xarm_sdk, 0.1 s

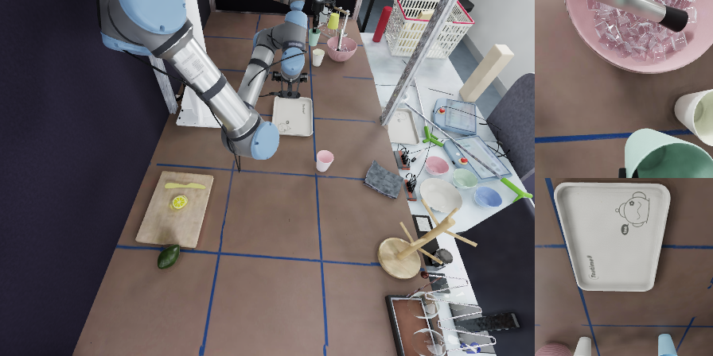R 438 -107 299, 1 69 -72, -100 1 -1, 88. L 612 651 156, 0 -12 -99, -1 -99 12, 6. Camera 380 -1115 1004, -1 56 -83, 100 5 2
right.set_servo_cartesian([437.7, -106.8, 299.5, -179.6, 43.9, -90.5])
right.set_gripper_position(850)
left.set_servo_cartesian([612.3, 650.8, 155.8, 173.1, 0.0, -0.8])
left.set_gripper_position(58)

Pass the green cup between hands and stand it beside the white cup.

right.set_servo_cartesian([437.7, -107.0, 299.4, -179.5, 43.9, -90.5])
right.set_gripper_position(848)
left.set_servo_cartesian([615.3, 648.9, 132.0, 173.1, -0.1, -0.9])
left.set_gripper_position(0)
